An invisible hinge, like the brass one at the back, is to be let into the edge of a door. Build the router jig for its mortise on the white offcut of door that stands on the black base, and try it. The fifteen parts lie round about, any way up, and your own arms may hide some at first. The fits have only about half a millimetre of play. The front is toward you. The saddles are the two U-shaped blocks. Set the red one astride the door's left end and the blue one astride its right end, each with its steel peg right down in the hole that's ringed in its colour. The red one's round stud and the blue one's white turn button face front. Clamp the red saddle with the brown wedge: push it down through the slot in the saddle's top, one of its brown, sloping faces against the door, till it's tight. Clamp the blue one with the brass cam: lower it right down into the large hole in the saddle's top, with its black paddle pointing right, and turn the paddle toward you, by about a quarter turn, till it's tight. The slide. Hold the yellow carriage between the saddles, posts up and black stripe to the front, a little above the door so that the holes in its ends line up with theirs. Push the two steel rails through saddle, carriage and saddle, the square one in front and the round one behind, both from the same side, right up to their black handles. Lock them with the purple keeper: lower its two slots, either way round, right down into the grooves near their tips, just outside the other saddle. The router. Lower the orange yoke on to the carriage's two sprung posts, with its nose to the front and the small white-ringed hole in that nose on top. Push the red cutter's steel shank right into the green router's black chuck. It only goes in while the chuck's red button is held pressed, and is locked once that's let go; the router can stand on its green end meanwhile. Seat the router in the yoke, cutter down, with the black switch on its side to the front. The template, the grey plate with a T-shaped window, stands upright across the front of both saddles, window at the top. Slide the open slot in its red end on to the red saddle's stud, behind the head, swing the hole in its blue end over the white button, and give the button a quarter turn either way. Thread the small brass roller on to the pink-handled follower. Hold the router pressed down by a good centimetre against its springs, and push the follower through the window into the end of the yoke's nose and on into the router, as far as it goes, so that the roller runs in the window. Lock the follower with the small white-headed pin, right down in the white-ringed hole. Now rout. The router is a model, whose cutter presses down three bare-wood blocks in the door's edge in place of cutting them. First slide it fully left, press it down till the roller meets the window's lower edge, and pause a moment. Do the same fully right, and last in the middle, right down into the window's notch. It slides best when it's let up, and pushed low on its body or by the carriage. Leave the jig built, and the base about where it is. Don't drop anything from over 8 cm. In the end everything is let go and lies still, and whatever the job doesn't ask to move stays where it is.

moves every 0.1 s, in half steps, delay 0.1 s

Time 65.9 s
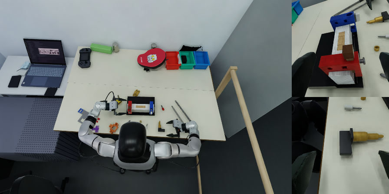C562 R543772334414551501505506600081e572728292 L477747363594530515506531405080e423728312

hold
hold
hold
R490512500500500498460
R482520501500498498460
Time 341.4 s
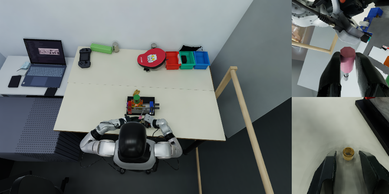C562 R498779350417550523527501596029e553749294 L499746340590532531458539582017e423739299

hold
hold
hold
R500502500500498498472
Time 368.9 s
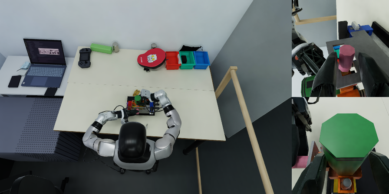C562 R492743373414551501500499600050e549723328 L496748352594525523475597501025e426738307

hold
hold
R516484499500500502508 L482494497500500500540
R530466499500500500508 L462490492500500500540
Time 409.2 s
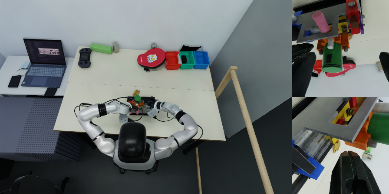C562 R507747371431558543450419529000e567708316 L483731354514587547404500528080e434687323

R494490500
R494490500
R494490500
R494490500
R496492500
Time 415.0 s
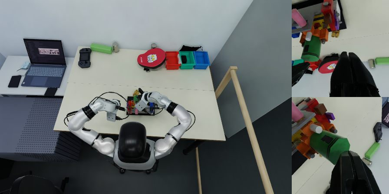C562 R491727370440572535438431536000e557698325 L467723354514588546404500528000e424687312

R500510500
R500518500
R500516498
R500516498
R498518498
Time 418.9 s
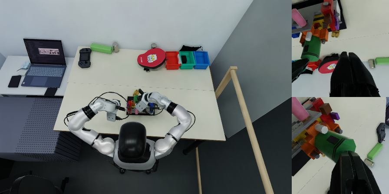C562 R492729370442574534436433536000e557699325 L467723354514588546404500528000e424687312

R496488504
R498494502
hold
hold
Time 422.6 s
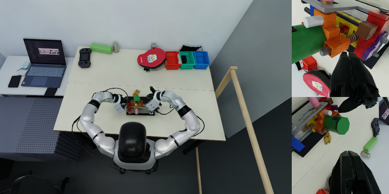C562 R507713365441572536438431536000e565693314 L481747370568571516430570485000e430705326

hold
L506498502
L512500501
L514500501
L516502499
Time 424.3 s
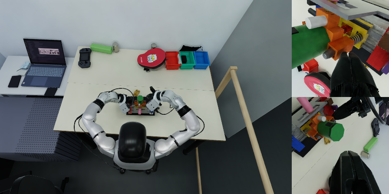C562 R507713365441572536438431536000e565693314 L489747370567572517430569483000e433705328

L526498495
L526496495
L526496495
L526496495
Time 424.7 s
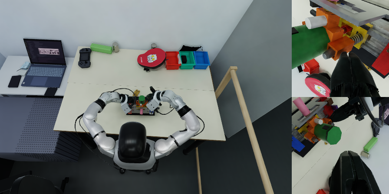C562 R507713365441572536438431536000e565693314 L491747370567572517430569483000e434705329

L526496495
L526498495
L526498495
L524496495
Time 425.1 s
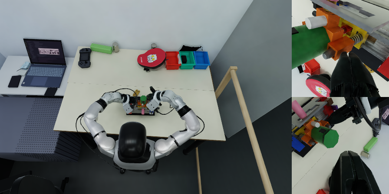C562 R507713365441572536438431536000e565693314 L494747370567572517430570483000e435705330

L518496495
L514496495
L512496495
L512496495
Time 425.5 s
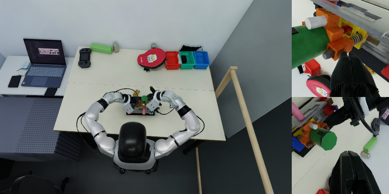C562 R507713365441572536438431536000e565694314 L495747370567572517430569483000e435705330

L512496495
L510496498
L508496498
L500500500500500500500
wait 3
R496514508 L480498497498502498500
R493526516 L458494494496502494500
R491536526 L439486481496502496500
R493536528 L433480477
R495532526 L447478470498500500500
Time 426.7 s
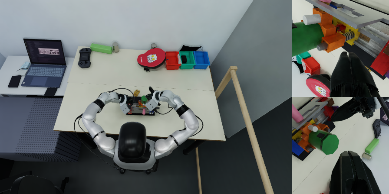C562 R505718367440572534438431537000e564695316 L489745368569570516432571483000e432704327

R497524522 L461482472
R499512514 L475490485
R500512508 L477492489
R500514506 L474494493502498504500
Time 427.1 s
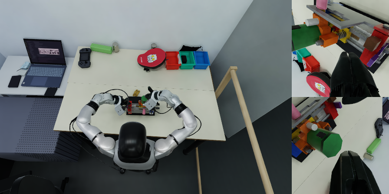C562 R504722370440572535438431538000e563697319 L483742364570570514432571483000e427702323

R498516504 L472492493
R498514504 L476496493
R498512502 L478498495502498506500
R498510502 L478498495502498506500
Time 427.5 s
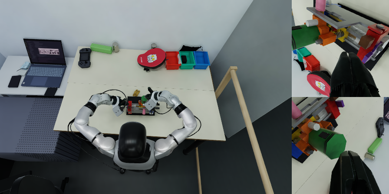C562 R504725370440572535439431538000e563698319 L480740362570570515432571484000e425701320

R498510502 L476498495502498506500
R498510502 L476498495502498506500
R498506502 L480500499
L486502501
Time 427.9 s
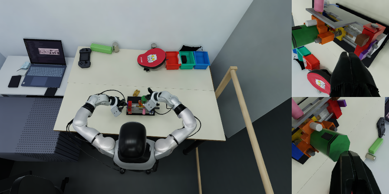C562 R504727371440572535439431538000e563699319 L478739361569571516431570485000e423700318

L488504503
L488504505
L488504505
L488504505
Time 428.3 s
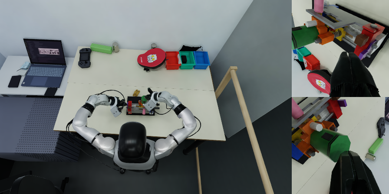C562 R504727371440572535438431537000e563699319 L477739361569571516430570485000e423700318

L492506502
L494504502
L496504500
hold
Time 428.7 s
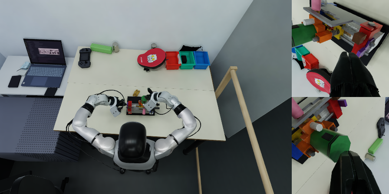C562 R504727371440572535438431537000e563699319 L476739361567572516430569485000e423700318

hold
hold
R500508500
R500518500
R500518500
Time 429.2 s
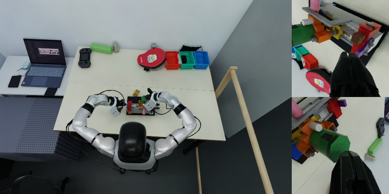C562 R504727371440572536438430536000e563699319 L476739361567572516429569485000e423700318

R500518500
R500518500
R502522500
R506522500498502496500
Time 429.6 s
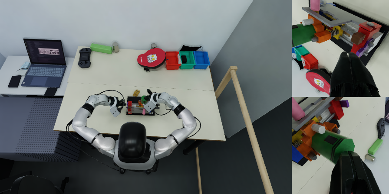C562 R504729371440571536438430536000e563700319 L476739361567572516429569485000e423700318

R510524498496502492500
R512524495496502490500
R512520495496502492500
R510516498496502494500
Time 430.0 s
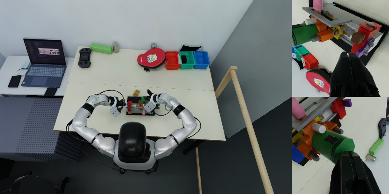C562 R504731371441572536437431535000e564700319 L476739361567572516429569485000e423700318

R510514498496502496500
R510514498496502496500
R510514498496502496500
R510514498496502496500
R508512498496502496500
R506510498
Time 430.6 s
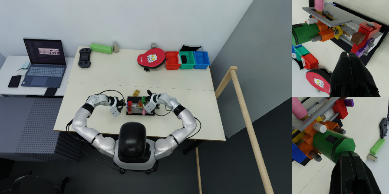C562 R504732371441573536437431536000e564701319 L476739361567572516429569485000e423700318

R506508498
R504506498
R504506500
R504506500
R504506498
R502506498
R502506498
R504506498
R502506498
R502508498
R500494498
R498480500500500502500
R496468500
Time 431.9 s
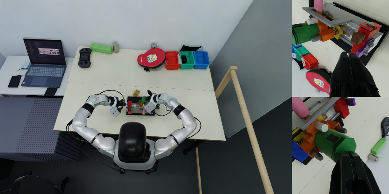C562 R505732371443574536436433537000e564700319 L476739361567572516429569485000e423700318

R490456502502500510500
R490460502502500510500
R492474502502500508500
R492480502504498506500
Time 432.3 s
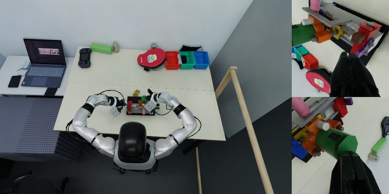C562 R505729371443574535436433538000e564699319 L476739361567572516429569485000e423700318

R492480502504498506500
R492480502504498506500
R492480502504500506500
R492484502502500506500
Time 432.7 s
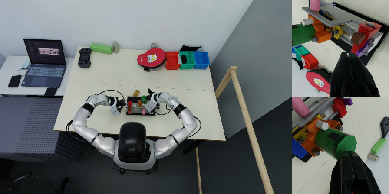C562 R505729371443574535436433537000e563699319 L476739361567572516429569485000e423700318

R494490502
R496494500
R496498500
hold
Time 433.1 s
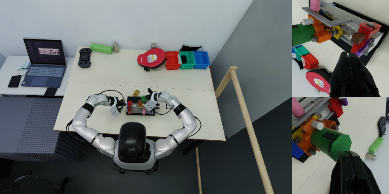C562 R505727371441573536438431537000e563699319 L476739361567572516429569485000e423700318

hold
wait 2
R504478500502500502500
R510456500504500504500
R536476500504500508500
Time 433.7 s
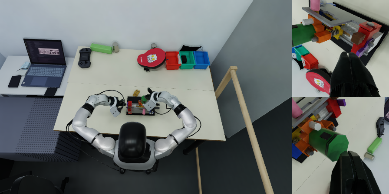C562 R504725371440572537438430536000e564699318 L476739361567572516429569485000e423700318

R562508499504500510500
R562524499504500510500
R552538500506498506500
R550552500506498506500
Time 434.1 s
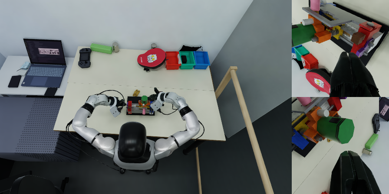C562 R513725371436567539443425535000e567700314 L476739361567572516429569485000e423700318

R556564500506498504500
R540546500
R528552501506500502500
R520558499504500504500
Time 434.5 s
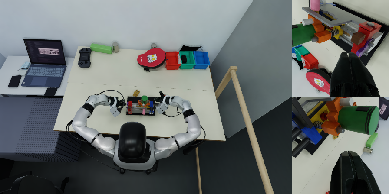C562 R520733371433562540446422532000e569703311 L476739361567572516429569485000e423700318

R520566497504500504500
R516552499
R514538497502500500500
R498524498502500500500
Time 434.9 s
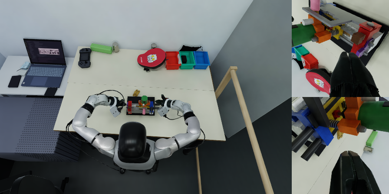C562 R523742371431559542449419530000e570707311 L476739361567572516429569485000e423700318

R488520497
R484516497500500500500
R484516497
R486514497
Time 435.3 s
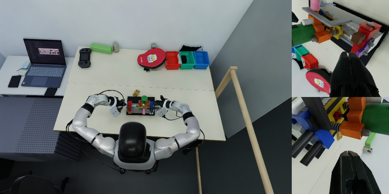C562 R520744372430557543450418529000e570708311 L476739361567572516429569485000e423700318

R486514497498500500500
R488516495e500516500
R490516494e500516498
R496508496
